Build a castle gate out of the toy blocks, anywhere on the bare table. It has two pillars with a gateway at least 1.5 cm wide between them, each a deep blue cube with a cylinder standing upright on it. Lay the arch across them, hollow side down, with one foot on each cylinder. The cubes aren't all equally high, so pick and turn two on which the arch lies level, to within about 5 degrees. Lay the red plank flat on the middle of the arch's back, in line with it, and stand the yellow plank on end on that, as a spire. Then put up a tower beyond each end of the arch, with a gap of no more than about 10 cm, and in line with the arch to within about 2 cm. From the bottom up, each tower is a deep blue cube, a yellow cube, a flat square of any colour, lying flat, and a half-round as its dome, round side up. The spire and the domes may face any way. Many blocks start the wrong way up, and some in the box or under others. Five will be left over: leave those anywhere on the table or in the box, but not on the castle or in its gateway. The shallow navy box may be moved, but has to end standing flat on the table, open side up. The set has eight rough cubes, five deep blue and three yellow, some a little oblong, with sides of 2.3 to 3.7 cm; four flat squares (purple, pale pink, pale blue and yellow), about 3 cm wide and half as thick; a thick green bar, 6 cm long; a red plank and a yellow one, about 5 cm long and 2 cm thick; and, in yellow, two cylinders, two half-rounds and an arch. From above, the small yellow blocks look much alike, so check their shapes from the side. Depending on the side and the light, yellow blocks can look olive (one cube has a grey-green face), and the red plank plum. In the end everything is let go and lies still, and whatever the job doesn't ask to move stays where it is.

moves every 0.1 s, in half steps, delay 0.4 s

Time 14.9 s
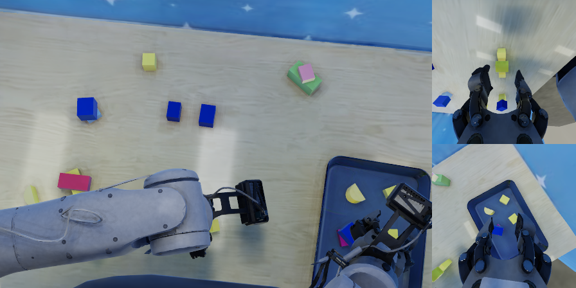C577 R567729270544570556579500439048e549695158 L489744269510600501517500401049e406679254

L500526504
L498532502
L500532500e501480522
L500526500e502474530
L495518507
L498510504502500502489
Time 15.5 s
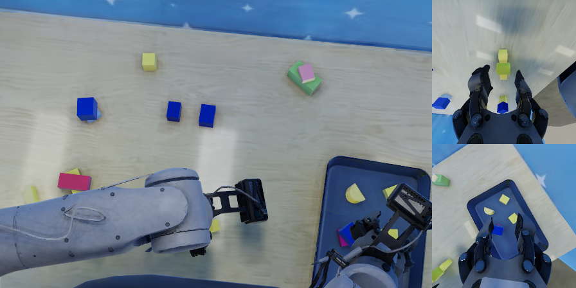C577 R567729269544570556579500438048e549695157 L489747270510600501517500401049e406679255

L500508500502500500489
L502504500500500500468e503478522
L500502498500500500474e501472528
L484482520502498502482
L471466528500496502482
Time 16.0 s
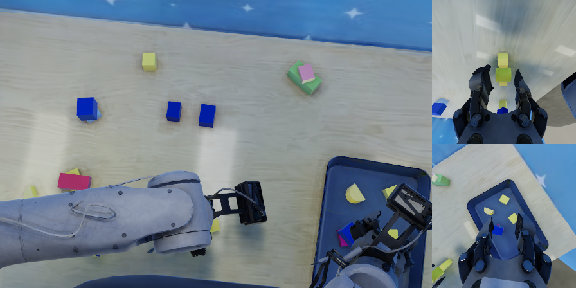C577 R567729269544570556579500438048e548695157 L489752270510600502517500401043e406676258

L445458563500488500482
L422460590502480500490e439444511
L408488606502476500490e440448505
L408514606502478500490
L428532575500482502490
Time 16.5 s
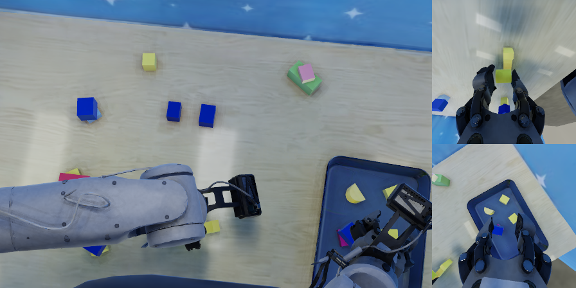C577 R567729269544570556579500438048e548695157 L485749274509600501519499402032e403670261

L455534548502488502490
L484520518
L491508505
hold
hold
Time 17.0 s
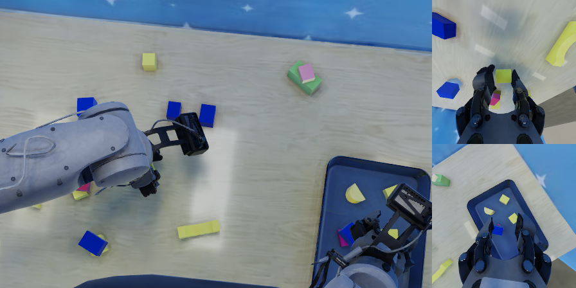C577 R567729269544570556579500438048e548695157 L467749295509600503535500406032e393662261

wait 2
L500510500
L500520500
L500524500498500500490
L500522500
L500514500
L502510498
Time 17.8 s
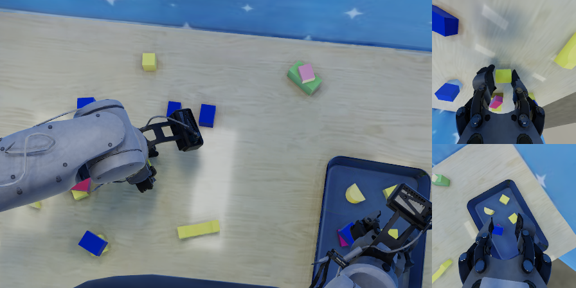C577 R567729269544570556579500438048e548695157 L465752297509599504537500407032e393663261

L502506500
L502506500
L500504500500500500515
L502502500500500500515
L500502500500500500513
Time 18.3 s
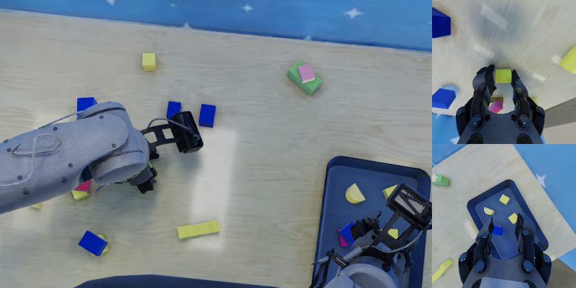C577 R567729269544570556579500438048e548695157 L465756297509600503537500407032e394664261

hold
hold
hold
R503508488494500503500 L500488498500508500500
R503516475491500505500 L500474498500514502500
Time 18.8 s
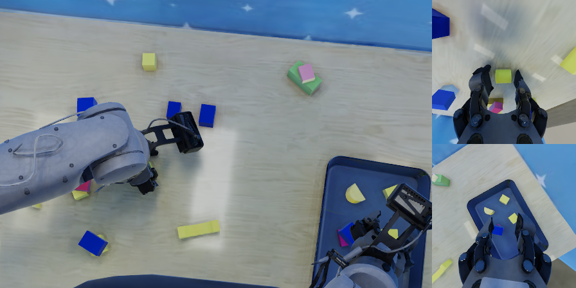C577 R567729269544570556579500438048e548694157 L465757297509600503537500407046e394664261

R506538445484502514500e464480470 L500452498503530506500
R507556421474502519500e461474460 L500436498505546507500
R511566404469506524500 L502446500507560509500
R511564406471506524500 L502462500507568511500
R512544432480504514500 L502482496506570513500
R511528454487502508500 L504490496508570513500
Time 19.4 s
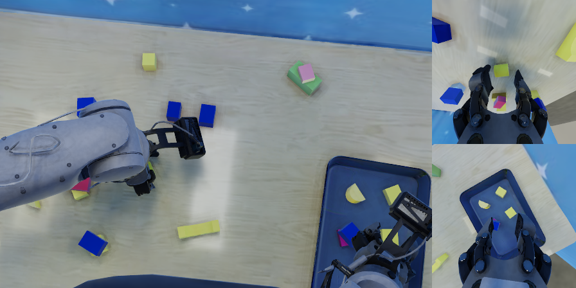C577 R568734262539578550579500439048e546692154 L465751295507600502520500402047e393662262

R504514479492500503500 L505496493507570511500
R503508490 L507498491505572511500
R500502500 L505504493505572511500e516474520
L505508493505570511500e516474520
Re492500501 L500512496505562511500
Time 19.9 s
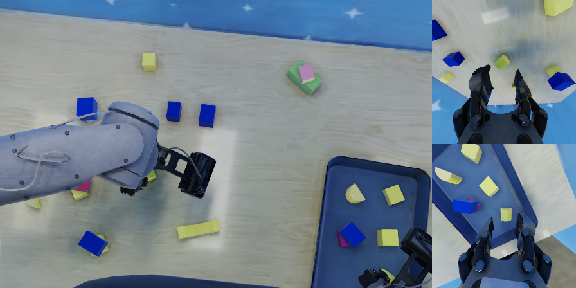C577 R569745246528590533577500436048e544688148 L465744295499600506459505409047e395656267

Re492500499 L504516496505554509500
L500512498505538507500
L498506500503524506500e523462521
L500502500500510502500e514476512
L500498504
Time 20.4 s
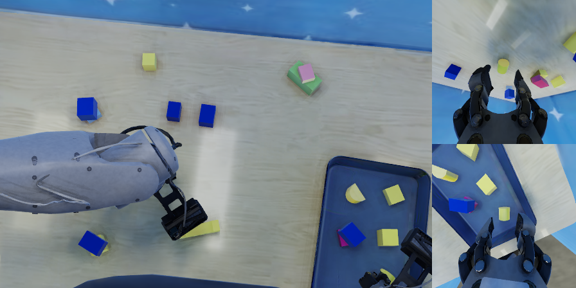C577 R569746245528590532577499436048e544688148 L466747293495599513414502449047e399651271

hold
hold
L500512504
L501526506
L496532502
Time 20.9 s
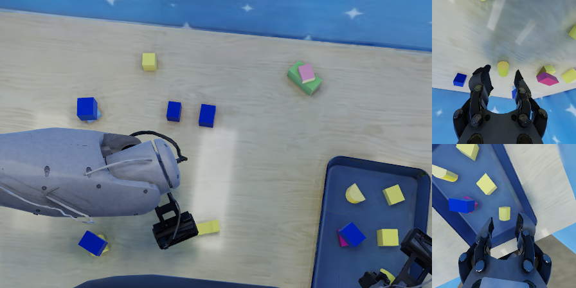C577 R569746245528591532577499436048e544688148 L465749292494599515407500462047e403645275

L496532500e528486513
L498526500e532476516
L495516507
L498510504502500502490
L500508502502500500490
L500504498500500500467e519480510
